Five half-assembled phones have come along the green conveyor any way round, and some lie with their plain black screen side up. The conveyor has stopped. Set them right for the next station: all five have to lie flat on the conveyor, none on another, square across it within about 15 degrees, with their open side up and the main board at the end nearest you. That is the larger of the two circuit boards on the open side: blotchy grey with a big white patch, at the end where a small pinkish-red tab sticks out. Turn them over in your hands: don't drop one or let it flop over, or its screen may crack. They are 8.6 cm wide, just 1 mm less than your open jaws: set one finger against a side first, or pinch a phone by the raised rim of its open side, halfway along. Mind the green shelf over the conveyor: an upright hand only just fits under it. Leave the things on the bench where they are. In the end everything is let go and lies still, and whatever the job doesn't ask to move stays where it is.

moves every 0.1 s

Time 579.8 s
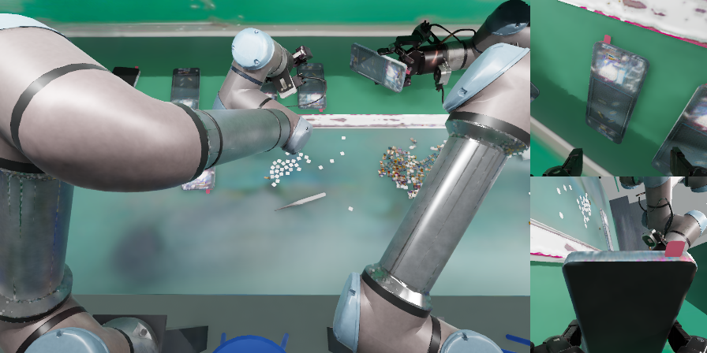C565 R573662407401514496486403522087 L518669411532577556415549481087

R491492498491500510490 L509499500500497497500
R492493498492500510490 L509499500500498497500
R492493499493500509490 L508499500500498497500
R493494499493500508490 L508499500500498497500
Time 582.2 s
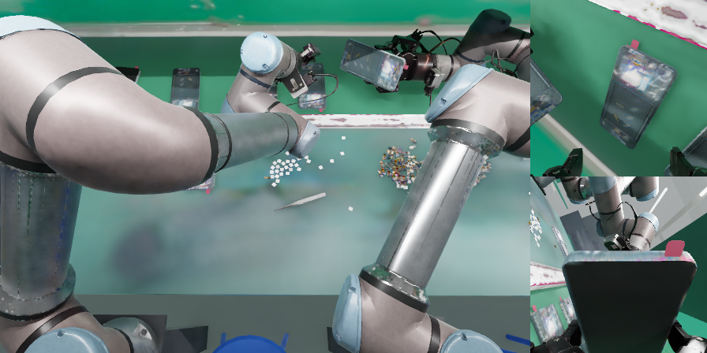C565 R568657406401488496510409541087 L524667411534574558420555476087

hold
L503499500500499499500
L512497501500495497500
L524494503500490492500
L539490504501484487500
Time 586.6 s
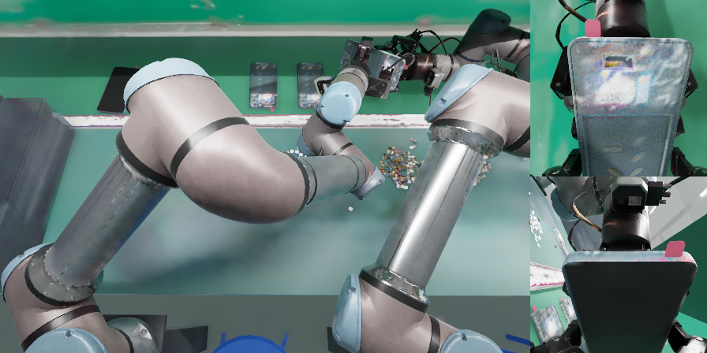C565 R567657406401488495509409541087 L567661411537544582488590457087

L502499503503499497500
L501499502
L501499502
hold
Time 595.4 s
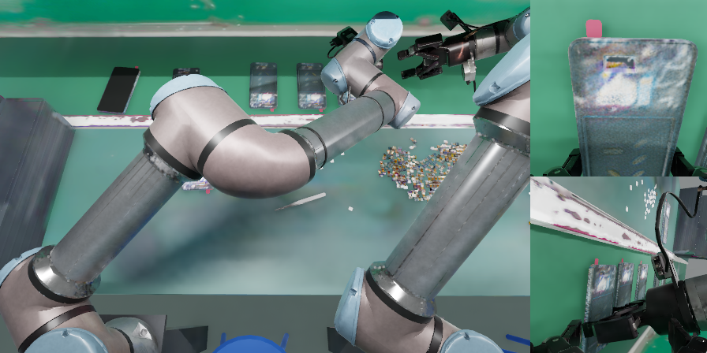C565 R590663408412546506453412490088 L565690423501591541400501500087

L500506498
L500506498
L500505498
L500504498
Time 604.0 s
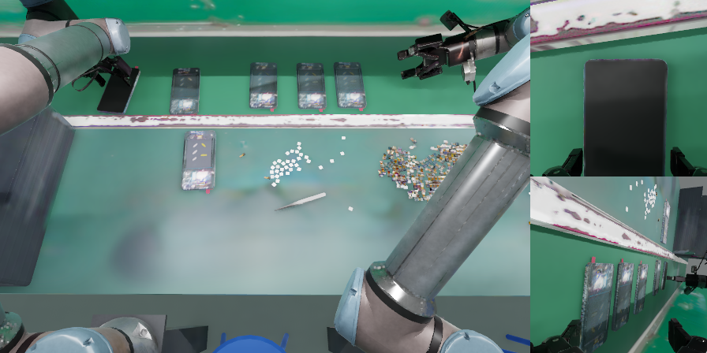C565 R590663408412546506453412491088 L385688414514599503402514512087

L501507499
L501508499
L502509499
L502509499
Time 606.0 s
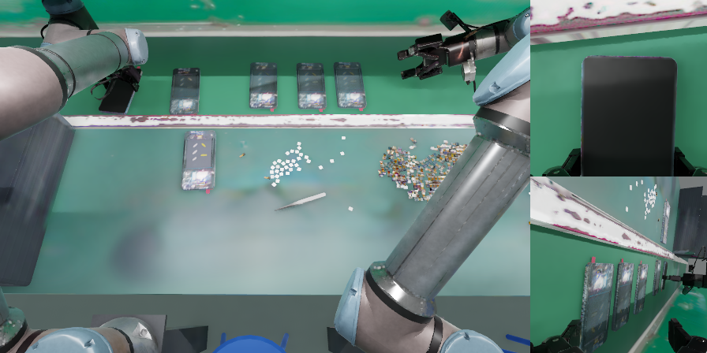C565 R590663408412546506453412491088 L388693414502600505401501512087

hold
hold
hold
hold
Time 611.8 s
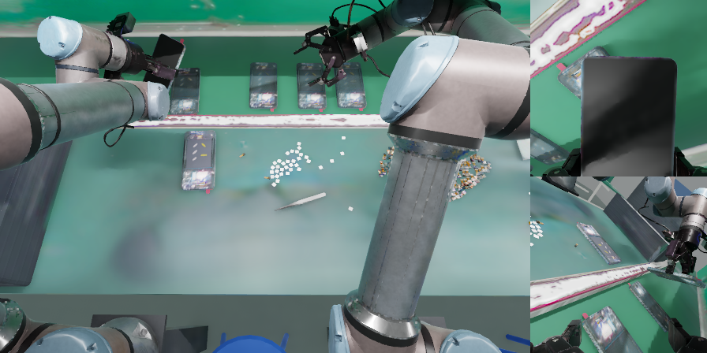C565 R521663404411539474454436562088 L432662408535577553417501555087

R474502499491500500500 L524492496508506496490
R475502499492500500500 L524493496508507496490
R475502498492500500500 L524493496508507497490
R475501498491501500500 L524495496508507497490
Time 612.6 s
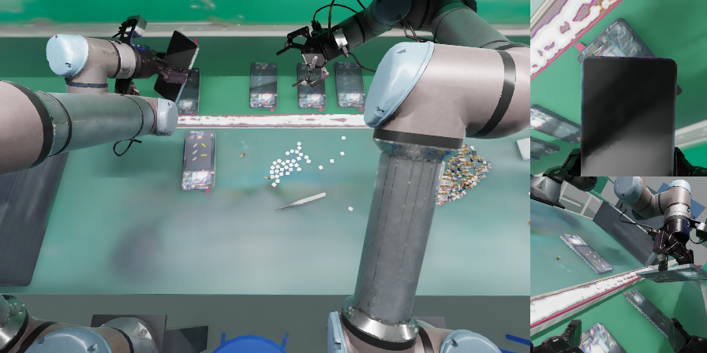C565 R509662403411535470454446571088 L443658406545567559423497564087

R474501499491501500500 L524495495509507497490
R475501498491501500500 L524496496508507497490
R475501498491501501500 L524496496508507497490
R475501498491501501500 L525496495508507496490
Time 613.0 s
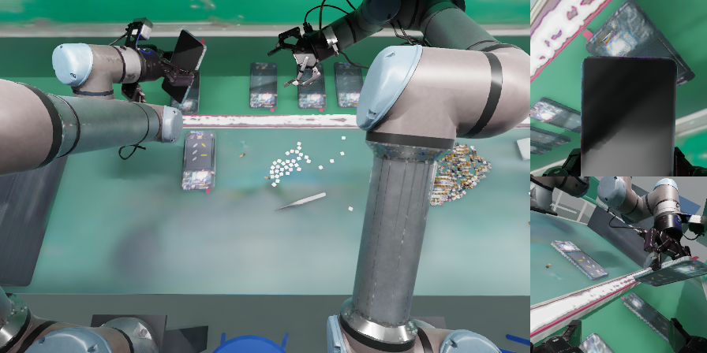C565 R503662403411533468455451575088 L448656405550561561426494567087

R475501498491501500500 L525496495508507496490
R475501498491501500500 L524496495508506496490
R475501498491501500500 L524496495508506497490
R475501498491501500500 L524496495508506497490
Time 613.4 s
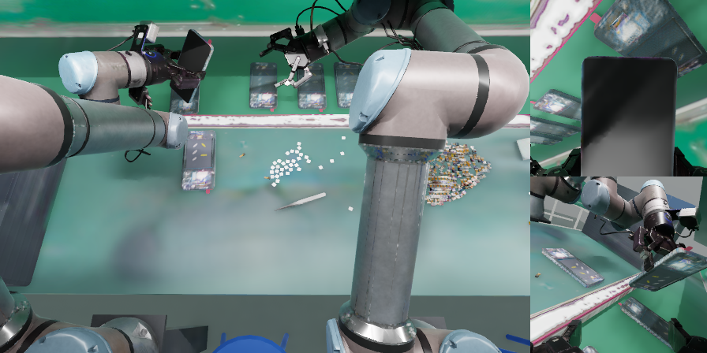C565 R497662402411530466456456578088 L454655404555555562430491571087

R474501497491500500500 L525496495508507497490
R475501497491500500500 L524496495508507497490
R475500497491500500500 L524496495508507497490
R475500497491501500500 L524496495508507497490
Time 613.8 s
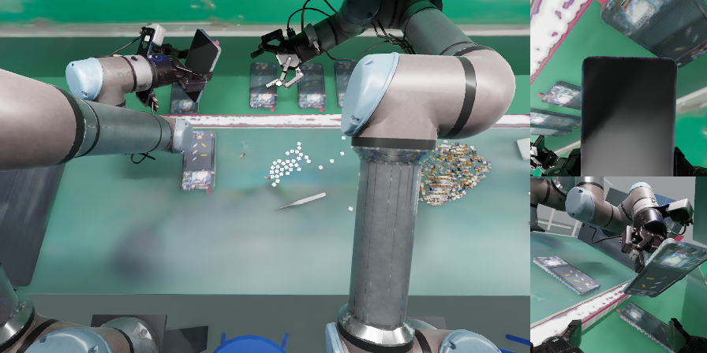C565 R492662402411528464456461581088 L459654403560550563433488573087

R475500497491501500500 L524497495508507497490
R475500497492501500500 L524497495508506497490
R481501498494501500500 L519498496506505497490
R482501498494501500500 L518498497506504497490
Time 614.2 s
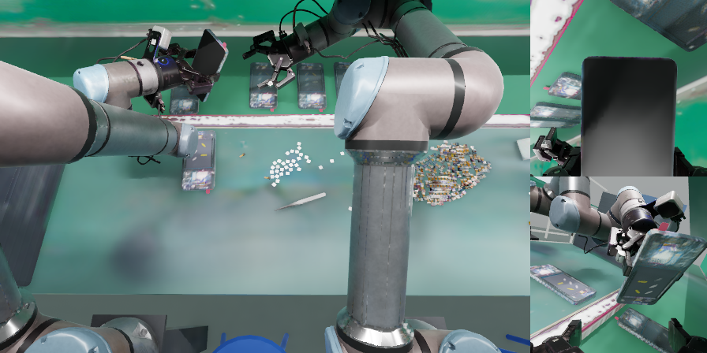C565 R486661401411526463456468584088 L464652401565544563437484576087

R483501498494501500500 L517499497506504498490
R483500497494500500500 L517498497506504498490
R484500497494500500500 L516498498505504498490
R484500497494500500500 L515498498505504498490
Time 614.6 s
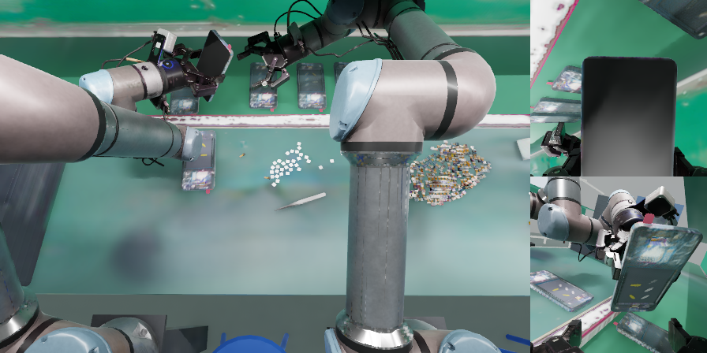C565 R482661400411524462456471585088 L468651400567539563439482577087

R486501498495500500500 L514498498504504498490
R488501498495501500500 L512499499504504498490
R489501498496501500500 L512499499504503498490
R490500498496501500500 L511499499503503499490
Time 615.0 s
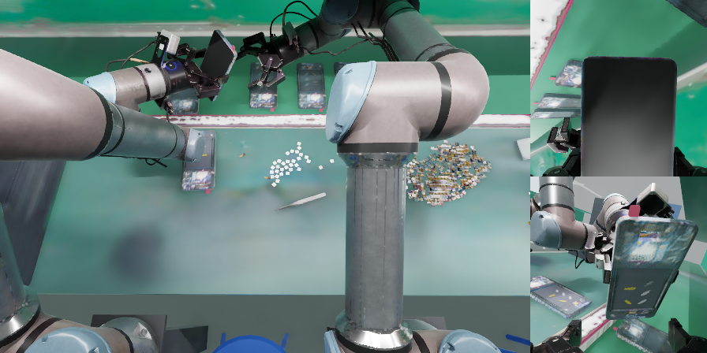C565 R479661400410523462457474586088 L471651400570536562441480578087

R490500497497500500500 L510499499503503499490
R491501497497500500500 L510500499503502499490
R492501497497500500500 L509500500503502499490
R493501498 L508500500502502499490
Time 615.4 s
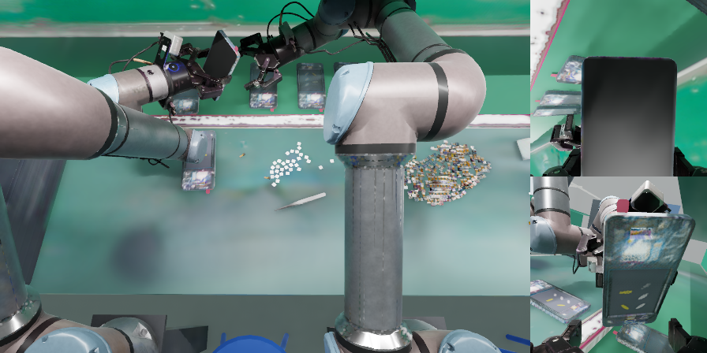C565 R477660399410522461457477587088 L473650399571534561442478579087

R493501498497500500500 L507500500
R494501498 L507500500502502499490
R494501498 L506500500
R495501499498501500500 L506500500
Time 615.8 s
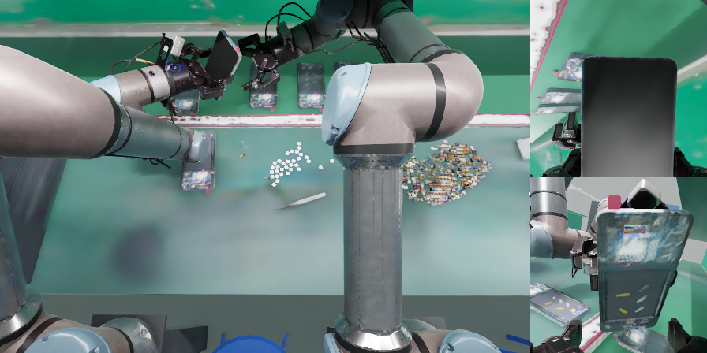C565 R476660399410521461457478587088 L474650399572532561443478579087

R495501499 L506501500
R495501499498501500500 L506501500501501500490
R495500498 L506501500501501500490
R495499498498500500500 L505501501502501499490
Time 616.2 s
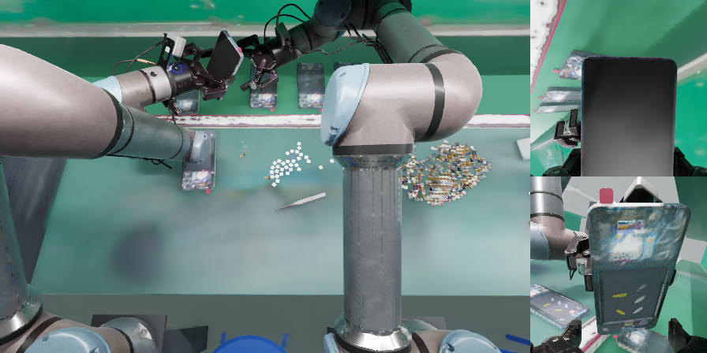C565 R475661398410521461457479588088 L475650398573532561444477579087

R496499498 L505501501
R496499498 L505500501502502499490
R496499499498500500500 L505500500
R495500499 L505500500
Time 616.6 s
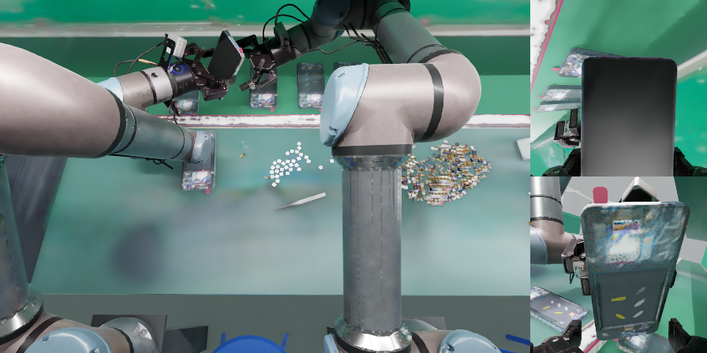C565 R474660398410520461457480588088 L476649398574530560444476580087

R496500499 L504501500
R497501500 L504501501
R498502500 L503502501
R499502500 L502502501
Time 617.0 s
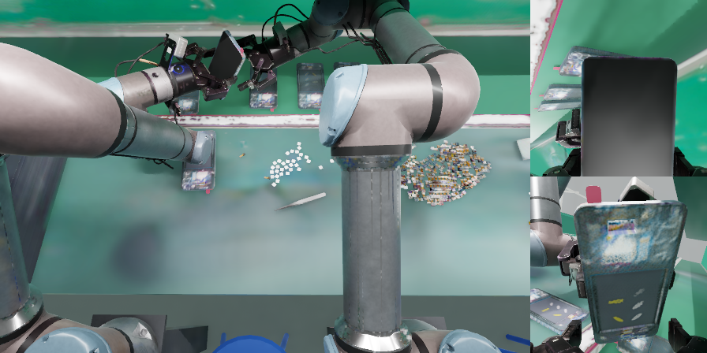C565 R473660398410520461457481588088 L477649398574530560445476580087

L502502501
L502502501
L501501501
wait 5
R497497499
R494495498501500500500
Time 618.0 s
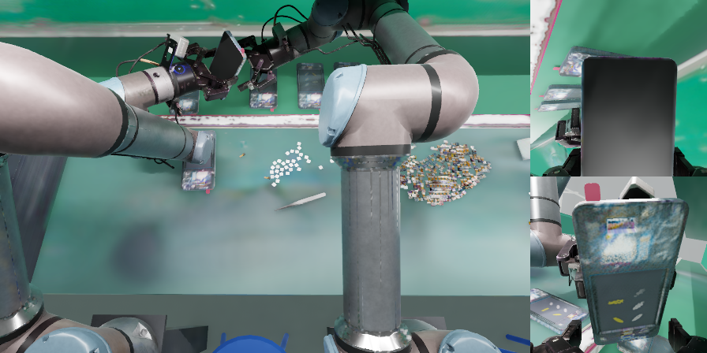C565 R473660398410520461457482588088 L477650398574530560445476580087

R492494496
R491493495
R492493495
R493494495
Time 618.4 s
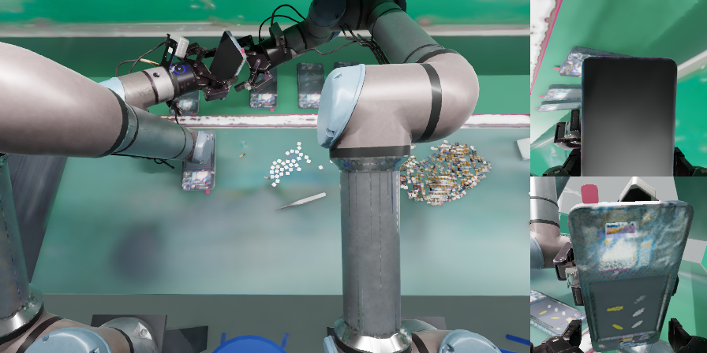C565 R471659397410520461457481588088 L477650398574530560445476580087

R493495496
R494495498
R494495501
R495496502
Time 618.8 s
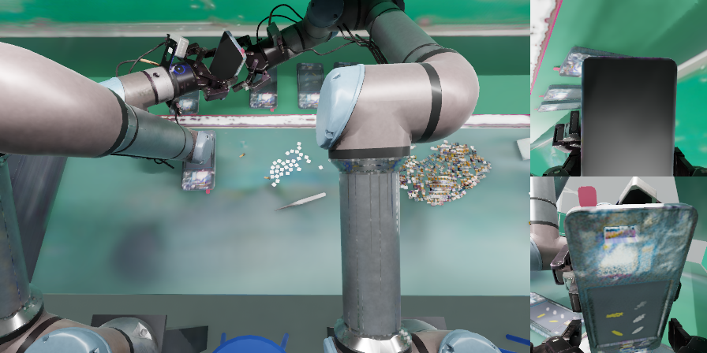C565 R470659396410520461457481588088 L477650398574530560445476580087

R495496504
R496496504
R496498504
R497498504501499500500
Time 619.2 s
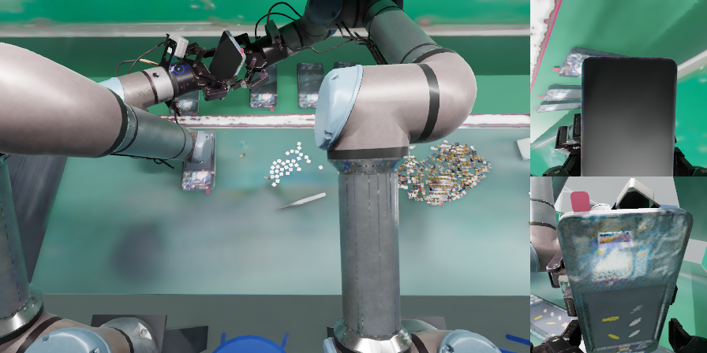C565 R469658397410520461457481588088 L477650399574530560445476580087

R497498503502498500500
R497498502503496500500 L502500499
R497498502504495501500 L503500499
R497498501504493501500 L503500499
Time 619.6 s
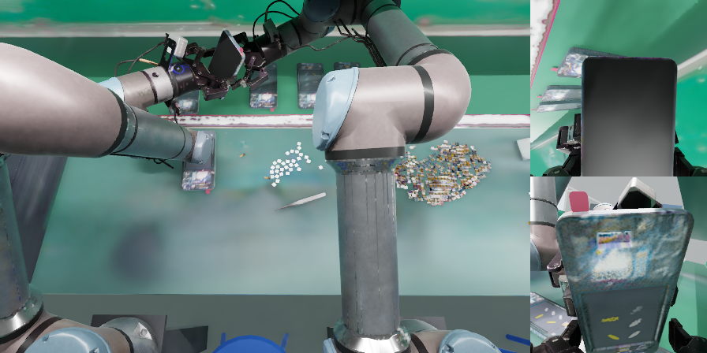C565 R468658397412521458454480587088 L476650399574530561444476579087

R497498501504493501500 L503500499
R497498500504493501500 L503500499
R498498499504493500500 L503500499
R498498499504495500500 L503500498
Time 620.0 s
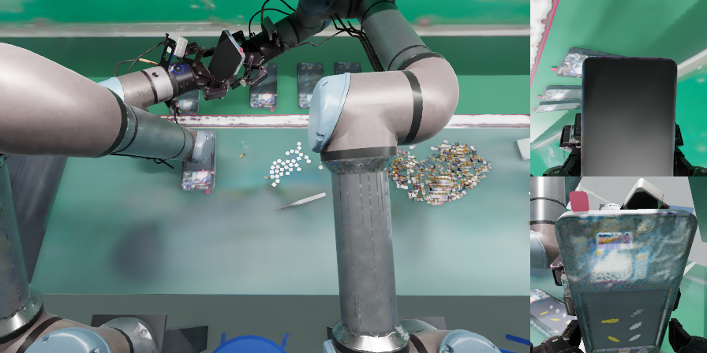C565 R468657397414522453449477583088 L476649399574530561444476579087

R499499498503496500500 L503501498
R500499498502497500500 L503501498
R501500497502497500500 L503501498
R501500497 L503501499
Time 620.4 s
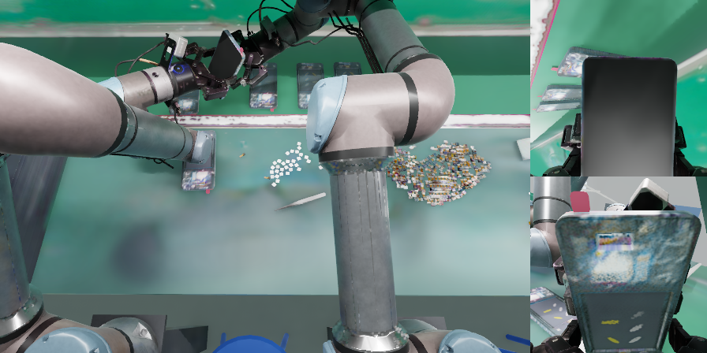C565 R468657396416523451447476581088 L477649399574530560445476580087

R501500497 L503501499
R501500498 L502501499
hold
hold
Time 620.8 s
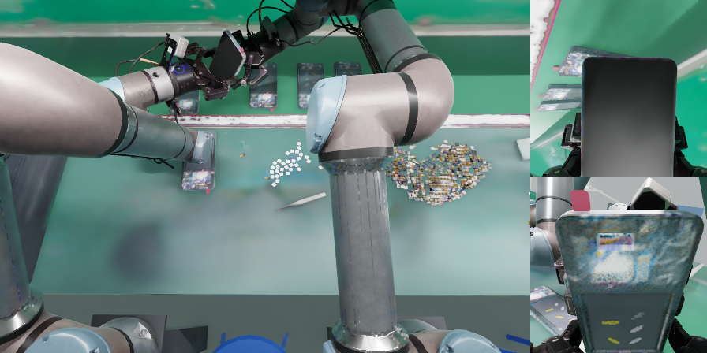C565 R468657396416523451446475580088 L477649398574530560445476580087

hold
hold
R500500499500500500482
R500500500500500500482
R500500500500500500482
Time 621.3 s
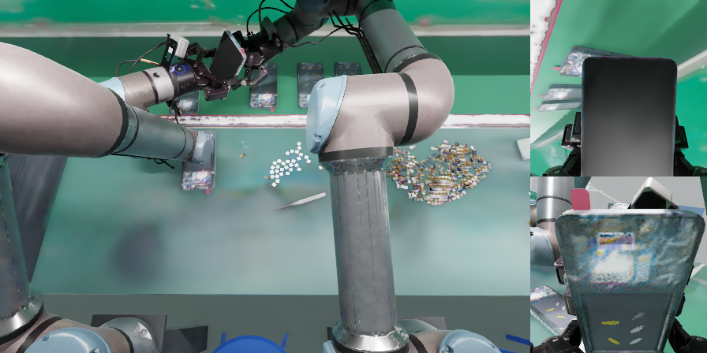C565 R468657395416523450446475580088 L477650398574530560445476580087

hold
R499499500500500500484
R499499500500500500484
R499499500500500500484
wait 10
L500500501500500500514
hold
L499500502
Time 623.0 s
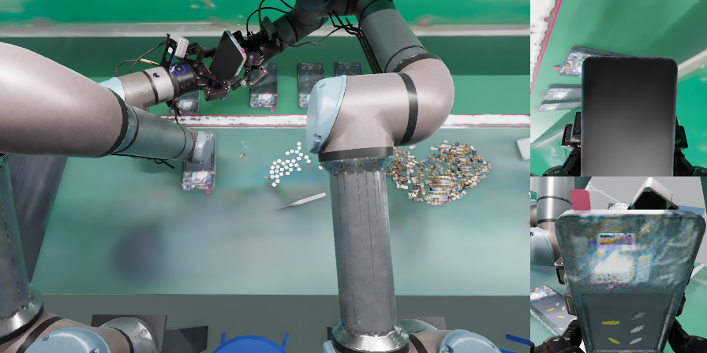C565 R468657395416523450445475580087 L477649398574530560445476580087

L498500502
L498499502501498500500
L497499501502495500500
L496498501504493500500
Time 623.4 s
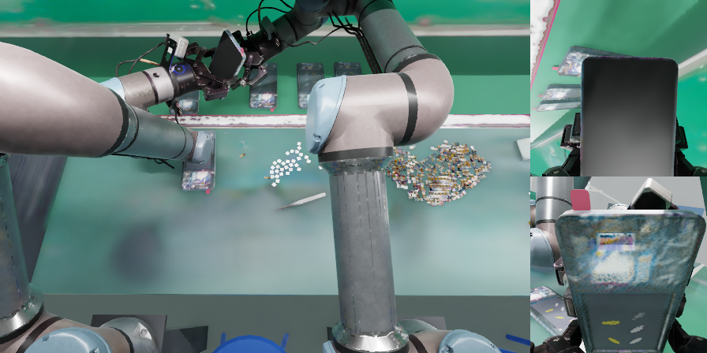C565 R468657395416523450446475580087 L477649399574529561444475579087

L496498500504491500500
L496498499505490500500
L495498499505489500500
L496498498505490500500
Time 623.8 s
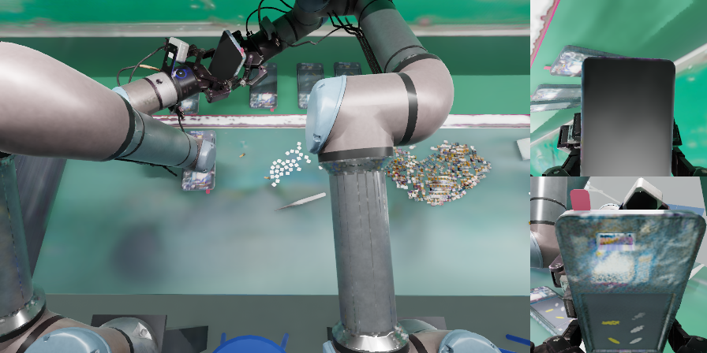C565 R468657395416523450446475580087 L476649398569527568438472574087

L497498497505490500500
L497499495503492500500
L498499493502495500500
R502501502 L496498490501497500500
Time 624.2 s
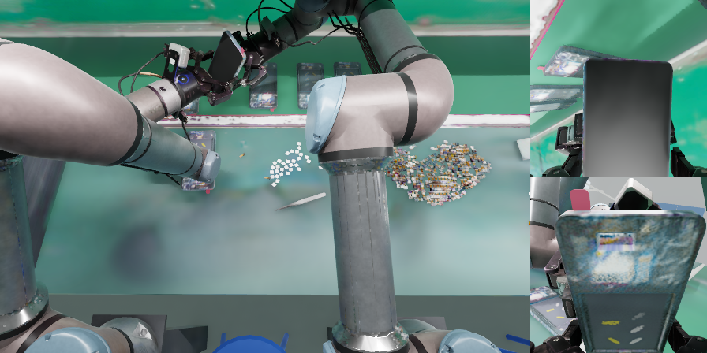C565 R468657395417523450445475580087 L476649397564525573434470569087

R503501503 L494496488
R507503506 L490493488
R509505508 L488492488
R509510511506498497490 L485491488
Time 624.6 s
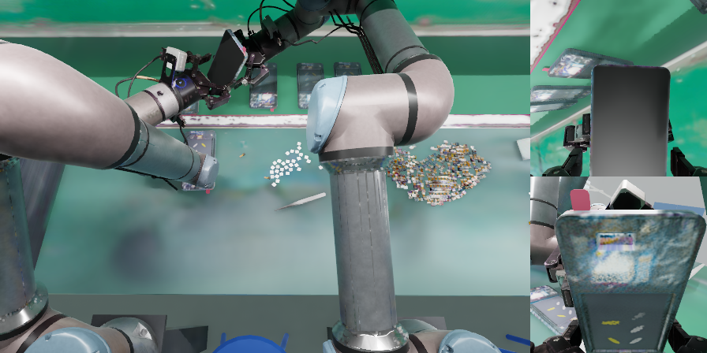C565 R469657396416523450445475580087 L474649394563525573433470568087

R507514514512497493490 L484491489
R504516515519495488490 L483492490500499500500
R502517516523494485490 L482492491
R499515516526494483490 L481493492499498500500
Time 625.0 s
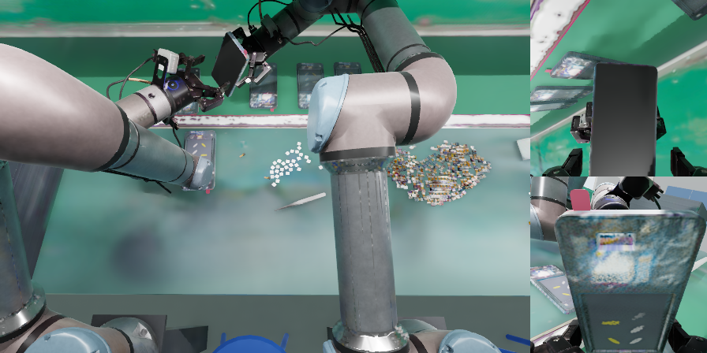C565 R471661400421536451440470574087 L470647392563525573433471568087

R498516516527493482490 L481494493
R497516517528493481490 L480495494498498501500
R497516517529493481490 L480496495
R497516518529493481490 L480496495
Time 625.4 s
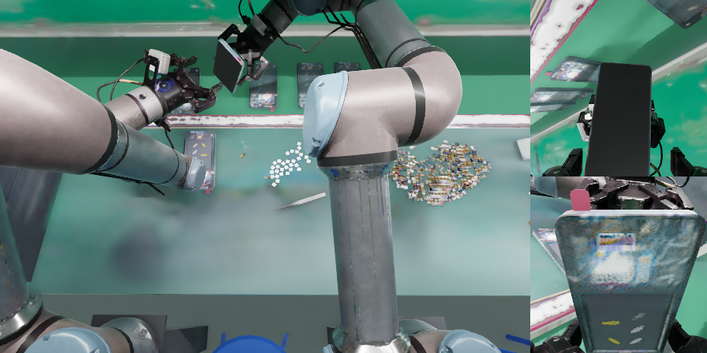C565 R470665403431558458431464562087 L466646390562526574432471567087

R497516518529493481490 L480496495498499500500
R497516518529493482490 L480496496
R497516517529493482490 L479496496498499500500
R497516517529493482490 L479496496
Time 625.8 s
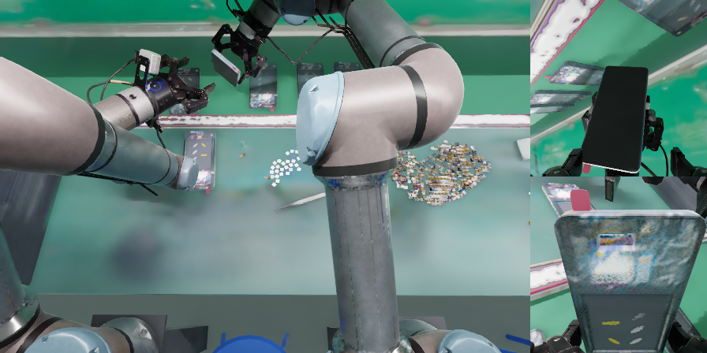C565 R470669407444577470422461549087 L461646389561528574431472567087

R497516517529493481490 L479497496499498500500
R497516517528493481490 L479497497
R496516517528493481490 L479497497499498500500
R496515517528493481490 L479497497
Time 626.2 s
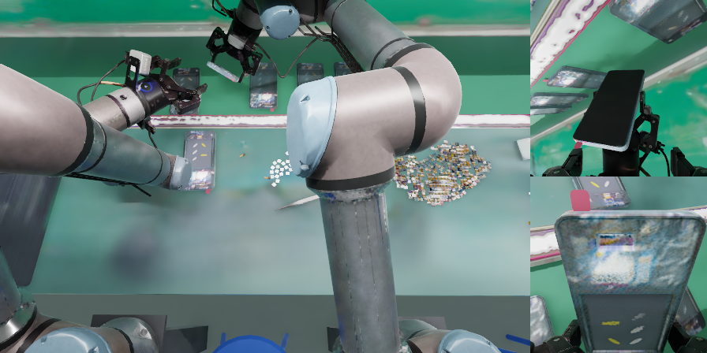C565 R470674412458590487413465535087 L456646388560528574431473567087

R497515516529493482490 L479497497498499501500
R497515516529493482490 L479498497
R497515516529493482490 L479498498498499501500
R497516515529493482490 L479498498
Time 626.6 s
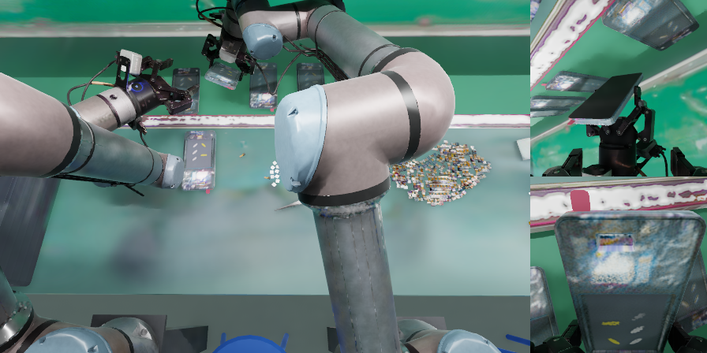C565 R469678416473596508407472522087 L451645388560530574430474567087

R497516515529493481490 L479498498498498500500
R497516514529493481490 L479498498
R497516514529493481490 L479498498
R497512510522495486490 L484498498
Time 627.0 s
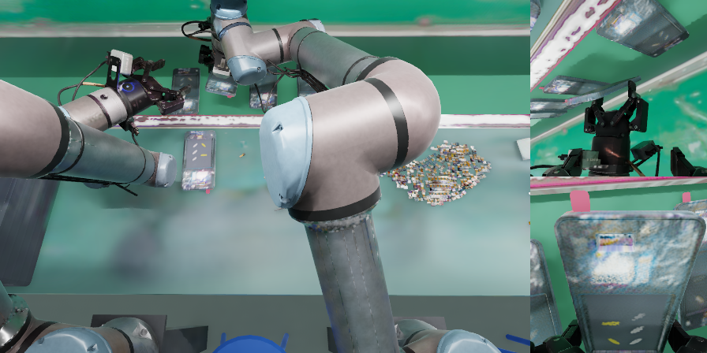C565 R469681420486594530402483510087 L447645387559531575429475566087

R498513509521495487490 L485498498499499500500
R498515507519495487490 L485498499
R498513506517495489490 L487498499
R498514505514496490490 L487498499499499500500
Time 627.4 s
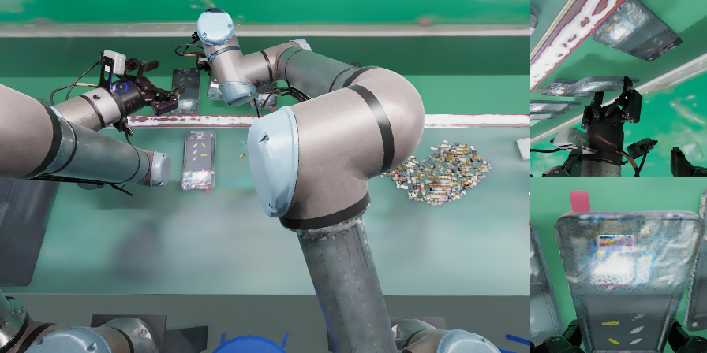C565 R469684422495589545400492504087 L443645387558532575429476566087

R499514504511497492490 L489498499
R499515503508498494490 L489498499
R499515503506498496490 L490498499499499501500
R499514502505499496490 L491498499
